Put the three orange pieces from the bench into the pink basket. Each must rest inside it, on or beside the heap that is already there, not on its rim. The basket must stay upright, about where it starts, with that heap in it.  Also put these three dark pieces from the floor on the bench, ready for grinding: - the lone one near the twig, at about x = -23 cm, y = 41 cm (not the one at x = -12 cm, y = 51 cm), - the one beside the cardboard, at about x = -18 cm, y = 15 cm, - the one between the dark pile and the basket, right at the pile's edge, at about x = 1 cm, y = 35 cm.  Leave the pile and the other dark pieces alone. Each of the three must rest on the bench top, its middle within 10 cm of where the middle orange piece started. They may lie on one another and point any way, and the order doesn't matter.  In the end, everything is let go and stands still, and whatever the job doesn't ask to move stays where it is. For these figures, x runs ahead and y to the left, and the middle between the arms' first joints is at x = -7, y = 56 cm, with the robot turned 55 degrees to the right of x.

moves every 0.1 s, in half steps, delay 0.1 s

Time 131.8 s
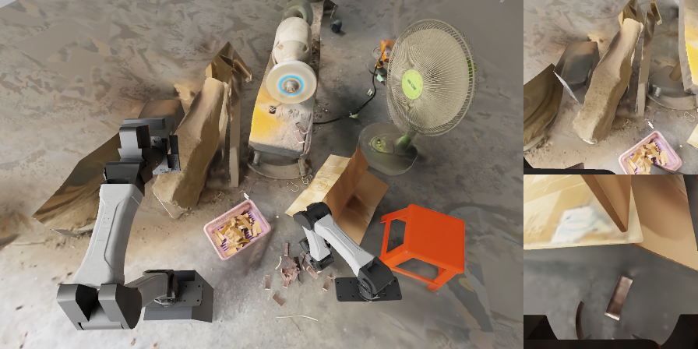C561 R574838334538574556587492452042 L432678358495568573600501505073

R519534509503512503500
R520534511503512503500
R518532511503510503500
R514530512503508503500
R511526509503508503500
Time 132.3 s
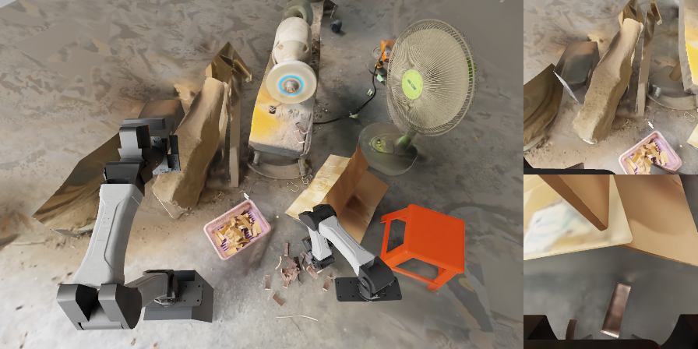C561 R578845337541572556583496444042 L432678358495568573600501505073

R508522506503506501500
R507518502
R508516500500504500500
R510512497
R507508496
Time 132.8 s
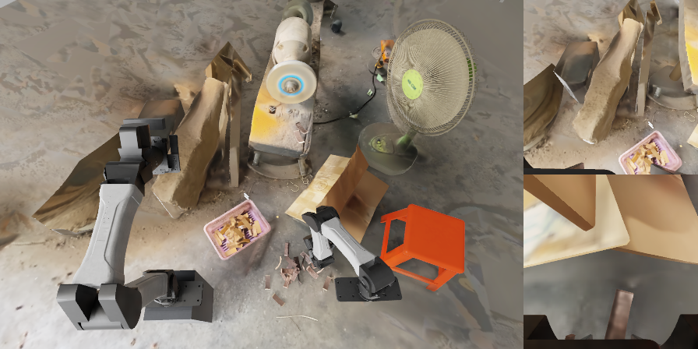C561 R579848340542571557581500441042 L432678358495568573600501505073

R505506494
R504504492
R505504490
R507504487
R507504487
R505504488
R505504488
R505504488
R505504488
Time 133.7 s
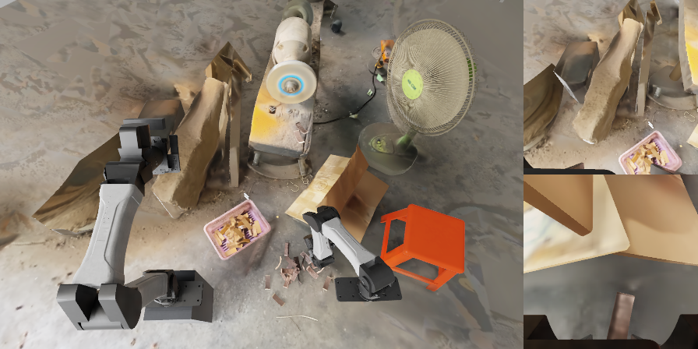C561 R579849340542571557580500440042 L432678358495568573600501505073

R503504491
R502502493
R501502496
R501502496
R501502496
R501502496
R501502496
R501502496
R501502496
R501502496
R501502496
R501502496
R501502496498500501460
R501502496498500501460
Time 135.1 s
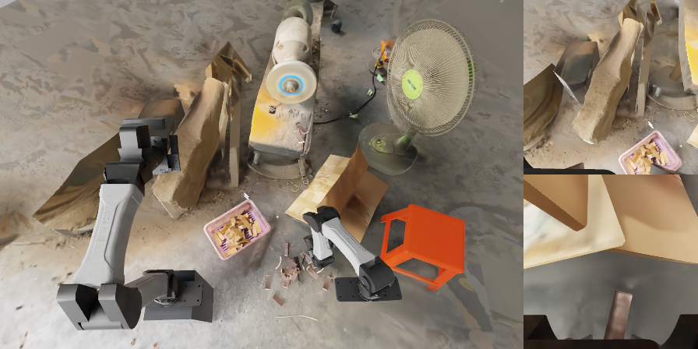C561 R579849340542571556580500440029 L432678358495568573600501505073

R503502495498500501471
R504502492497500499482
R504502492497498499482
R504502492497500499482
R504502492
R505502494
R504502492
R505500494
R505500494
R505502494
R505500494
R505500494
R503500495
R503500495
R503500495
R503500495
R503500497
R503500497
R503500497
R503500495
R501500497
